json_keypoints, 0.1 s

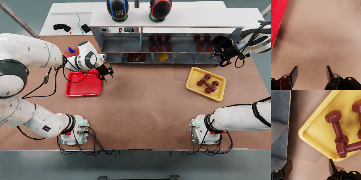R 467 -617 196, -3 44 -90, -96 -26 -10, 77. L 375 259 100, -21 -27 -94, 54 -83 12, 63. Camera -46 20 935, 35 1 -94, 0 -100 -1
{"right": {"points": [470.6, -669.3, 303.4, 513.3, -604.0, 200.3, 420.6, -629.4, 191.0]}, "left": {"points": [400.4, 291.8, 213.1, 397.3, 225.0, 105.3, 352.4, 293.6, 95.7]}}

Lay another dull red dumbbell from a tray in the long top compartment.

{"right": {"points": [432.8, -619.5, 283.0, 443.3, -544.1, 178.5, 371.0, -606.8, 170.1]}, "left": {"points": [400.6, 291.8, 213.1, 397.3, 225.0, 105.2, 352.5, 293.6, 95.7]}}
